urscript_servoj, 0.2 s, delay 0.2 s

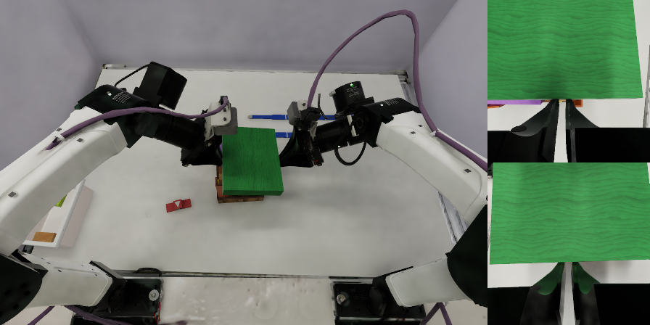R joints 16 95 72 -45 -63 -62, 285 -78 178, -10 91 -41, 99 8 -8, 8. L joints -28 90 79 -53 42 47, 275 66 200, 1 -75 -66, -99 -8 7, 6. Camera 9 3 706, 45 1 -89, 2 -100 -1
servoj([0.2789, 1.6594, 1.2526, -0.7931, -1.1058, -1.0762]) # right
rq_move(234) # right
servoj([-0.4855, 1.5682, 1.3875, -0.9177, 0.7256, 0.8160]) # left
rq_move(239) # left

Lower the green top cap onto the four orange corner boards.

servoj([0.2894, 1.7921, 1.3896, -0.7439, -1.2506, -1.0733]) # right
rq_move(235) # right
servoj([-0.4286, 1.7028, 1.4671, -0.9744, 0.8511, 0.9237]) # left
